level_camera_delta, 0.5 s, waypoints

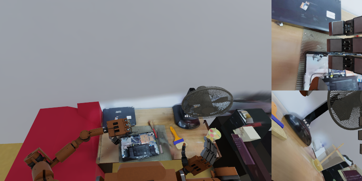R 424 1097 408, -6 36 93, -100 -5 -4, 114, tips -129 -30 147, -226 -162 111, -204 -195 108, -177 -221 95. L -132 1085 475, -25 97 2, 43 9 90, 37, tips -135 63 125, -131 104 124, -107 130 124, -84 155 114. Camera 1226, -1 74 67, 100 1 0

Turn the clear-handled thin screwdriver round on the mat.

R502501500500500500500t500500500i501500501r500500500 L472490495500500499499t500501499i500500500m500500500r500500500
